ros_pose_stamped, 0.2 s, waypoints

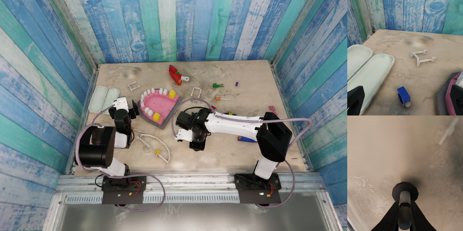R 159 -35 59, -1 0 -100, 98 -21 -1, 12. L 373 327 107, 95 20 -23, 21 -98 0, 91. Camera -176 59 924, 50 1 -86, -1 -100 -2
right_pose: {position: {x: 0.1594, y: -0.0345, z: 0.0590}, orientation: {x: -0.779, y: -0.627, z: 0.005, w: 0.003}}
right_gripper: {position: 0.0116}
left_pose: {position: {x: 0.3734, y: 0.3272, z: 0.1073}, orientation: {x: -0.780, y: -0.083, z: -0.617, w: 0.063}}
left_gripper: {position: 0.0908}

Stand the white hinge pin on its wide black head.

right_pose: {position: {x: 0.1565, y: -0.0308, z: 0.0536}, orientation: {x: -0.774, y: -0.633, z: -0.001, w: 0.009}}
right_gripper: {position: 0.0000}
left_pose: {position: {x: 0.3734, y: 0.3272, z: 0.1074}, orientation: {x: -0.780, y: -0.083, z: -0.617, w: 0.063}}
